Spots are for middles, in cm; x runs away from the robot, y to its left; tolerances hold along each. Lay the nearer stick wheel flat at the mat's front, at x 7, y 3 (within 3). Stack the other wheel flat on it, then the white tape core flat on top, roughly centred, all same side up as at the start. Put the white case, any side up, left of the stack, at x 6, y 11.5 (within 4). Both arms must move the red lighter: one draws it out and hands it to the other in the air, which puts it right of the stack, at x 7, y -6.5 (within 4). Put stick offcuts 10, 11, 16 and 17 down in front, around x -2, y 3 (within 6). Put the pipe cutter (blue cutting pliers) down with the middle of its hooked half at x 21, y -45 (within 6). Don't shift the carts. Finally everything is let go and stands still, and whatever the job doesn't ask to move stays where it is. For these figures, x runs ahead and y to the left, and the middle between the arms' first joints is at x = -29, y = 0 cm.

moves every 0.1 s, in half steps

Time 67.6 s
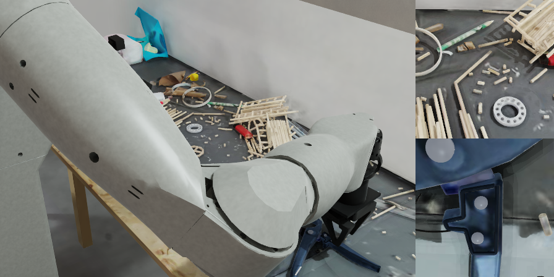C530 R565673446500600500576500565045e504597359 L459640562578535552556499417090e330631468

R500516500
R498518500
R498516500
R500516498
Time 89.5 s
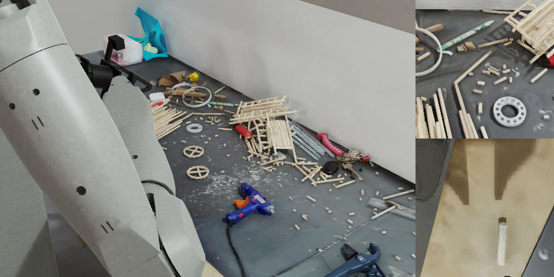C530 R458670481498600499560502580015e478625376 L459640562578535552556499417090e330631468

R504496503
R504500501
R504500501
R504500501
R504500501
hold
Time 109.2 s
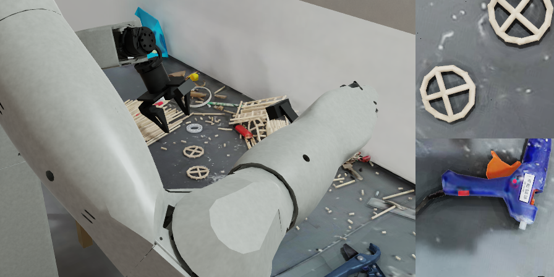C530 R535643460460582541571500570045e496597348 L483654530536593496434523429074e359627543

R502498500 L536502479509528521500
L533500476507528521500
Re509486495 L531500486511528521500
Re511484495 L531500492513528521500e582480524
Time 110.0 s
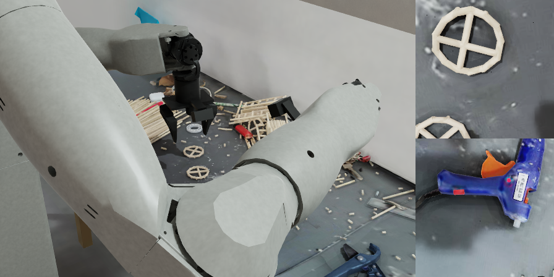C530 R536642460460582542572499570045e497595347 L491658520503600498407502463074e387620553

L531516486505508505500e548480510
L522522481502504504500e536482512
L509512491
L509508505
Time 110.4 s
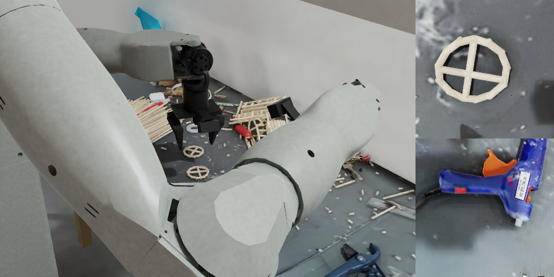C530 R536643460460582541572499570045e497594347 L494662517499600499405499468074e393618554

Re508488497 L502514504
Re508488497 L502518504e504488514
R504498500 L502516500e506486517
R504498501 L499510504
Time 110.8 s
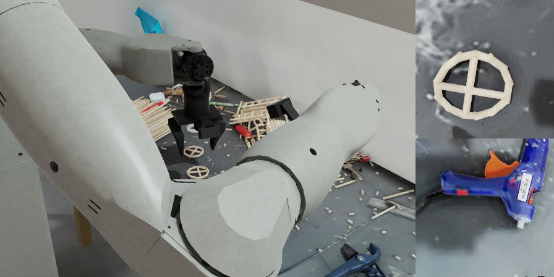C530 R535643460460582541572500570045e498593347 L494665516499600499405499468074e394617555

L503508512
L501514510
L500514504
L500508502e503490510
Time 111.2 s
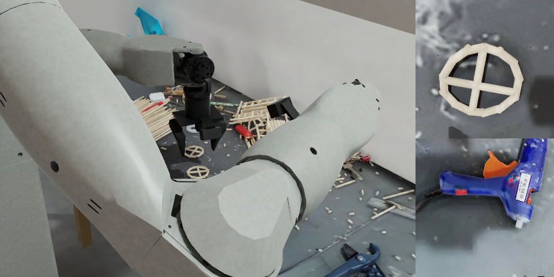C530 R535643460460582541571500570045e498593347 L495667517500600500406500467074e393617555

L498504500e503490512
L499500504
L501498506
L501498506
L501498506
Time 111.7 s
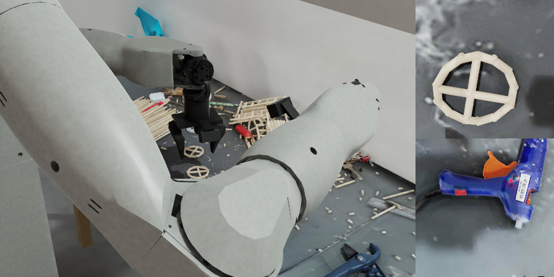C530 R535643460460582541571499570045e498593347 L494668516500600499405499468074e394616556

L500498504
hold
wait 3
L500502500500504500500
L500504500500508500500
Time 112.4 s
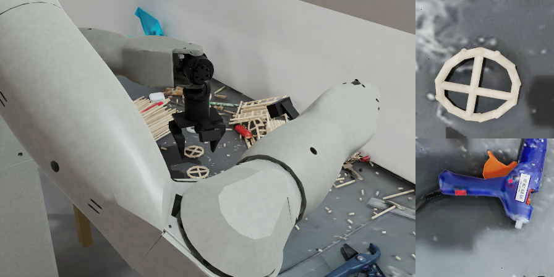C530 R535643460460582541571499570045e498593347 L494667517500600499405500468074e394616556

L500506498500514500500
L502510498500522500500
L502514500500528500500e511480521
L500516496500532502500e513474527
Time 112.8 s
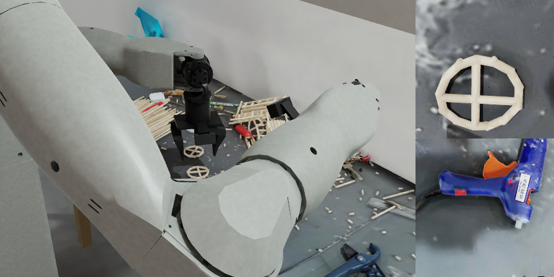C530 R535643460460582541571499570045e498593347 L494670516499600499401499484074e395614558

L500506504502520502500
L509504507502520498500
L506510501500530498500
L502510500500522500500e510480519
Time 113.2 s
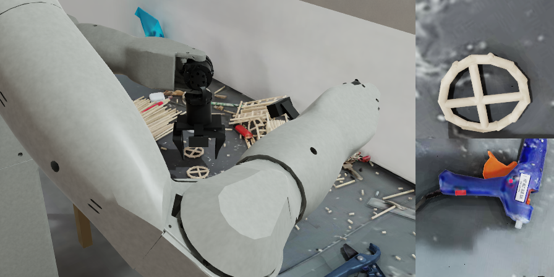C530 R535643460460582541571499570045e498593347 L495671517500600500400500502074e396611560

L498512498500522502500e513476521
L502510502500528500500
L506504503500520498500
L502508502500520500500
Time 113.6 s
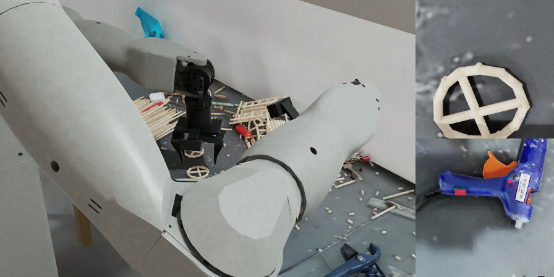C530 R535643460460582541571499570045e498593347 L495672516500600500401500515074e398609563

L501514496500530500500e514482512
L500514496500522500500e514482512
L502508502500522500500
L506508503500530500500
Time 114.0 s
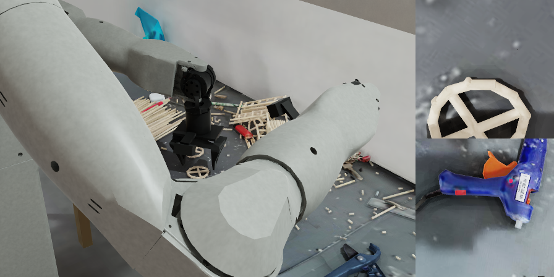C530 R535643460460582541571499570045e498593347 L496675516500600500406500535074e400606565

L506506503500520500500
L500510496500510500500
L499514494
L497520494500506502500
